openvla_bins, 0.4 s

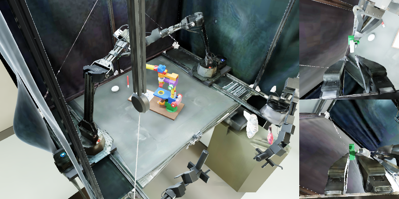R -182 -276 1337, -77 52 -37, 37 -10 -92, 11. L -181 -284 1254, -52 26 82, 71 67 24, 20. Camera 1017, 0 -71 -71

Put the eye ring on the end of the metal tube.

128 128 128 128 128 128 0 123 132 136 128 128 128 83
